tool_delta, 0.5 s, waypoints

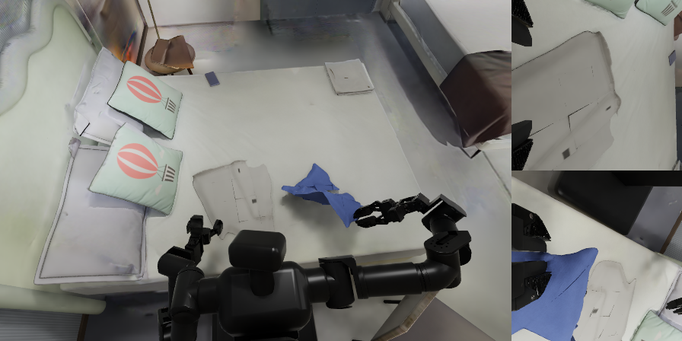R 422 1095 397, -71 71 -1, -38 -36 85, 11. L -244 1192 441, 6 60 80, 100 -1 -7, 82. Camera 1394, -1 86 51, 100 2 0

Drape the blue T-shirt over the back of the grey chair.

R511509486496504506489
